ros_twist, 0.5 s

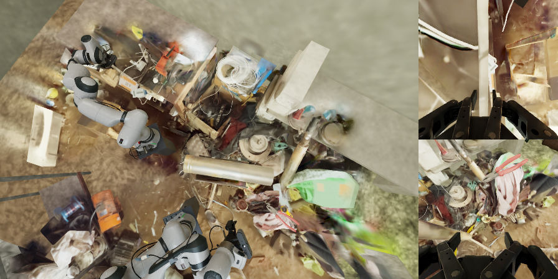R 346 -422 391, 48 -1 -88, -1 -100 1, 89. L -79 1094 12, -2 4 -100, -86 -50 0, 36. Camera 346 -29 1394, 6 13 -99, 91 -41 0

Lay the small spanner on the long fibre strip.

right_twist: {linear: {x: 0.000, y: 0.000, z: 0.000}, angular: {x: 0.00, y: 0.00, z: 0.00}}
right_gripper: {position: 0.089}
left_twist: {linear: {x: 0.001, y: -0.001, z: 0.010}, angular: {x: 0.00, y: 0.00, z: 0.00}}
left_gripper: {position: 0.036}
